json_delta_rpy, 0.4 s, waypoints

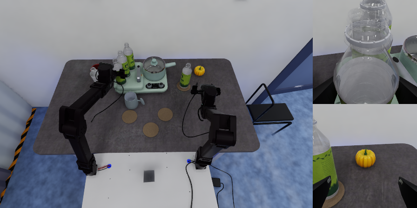R 440 -381 167, 96 -17 -23, -18 -98 0, 87. L 549 157 227, 91 -24 -33, -25 -97 2, 64. Camera -198 -42 977, 53 -3 -85, -5 -100 0

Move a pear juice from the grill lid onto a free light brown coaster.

{"right": {"position": {"x": 0.1, "y": -0.1, "z": 0.0}, "rotation": {"roll": -0.1, "pitch": 0.0, "yaw": 0.0}, "grip": 1.00}, "left": {"position": {"x": -46.7, "y": -21.2, "z": 29.3}, "rotation": {"roll": 0.3, "pitch": 0.2, "yaw": -3.5}, "grip": 0.66}}
